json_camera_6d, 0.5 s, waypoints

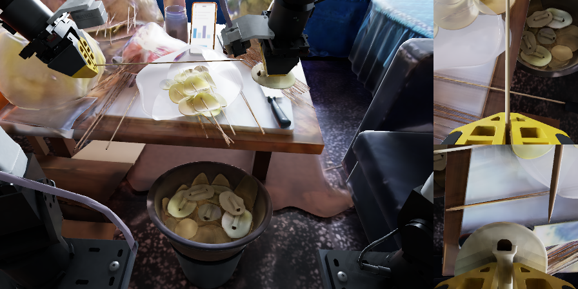R 101 -141 506, -10 53 84, -14 -85 51, 8. L -220 -130 471, 54 55 63, 15 68 -72, 1. Camera 798, 3 -73 -69
{"right": {"position": [0.101, -0.141, 0.506], "rotation": [-0.984, 0.071, -0.161, -0.144, -0.847, 0.511], "gripper": 0.008}, "left": {"position": [-0.220, -0.130, 0.471], "rotation": [0.826, -0.488, -0.283, 0.152, 0.676, -0.721], "gripper": 0.001}}

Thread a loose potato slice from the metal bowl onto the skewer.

{"right": {"position": [0.087, -0.163, 0.509], "rotation": [-0.985, 0.071, -0.160, -0.145, -0.838, 0.526], "gripper": 0.000}, "left": {"position": [-0.220, -0.130, 0.471], "rotation": [0.826, -0.489, -0.281, 0.154, 0.674, -0.722], "gripper": 0.000}}
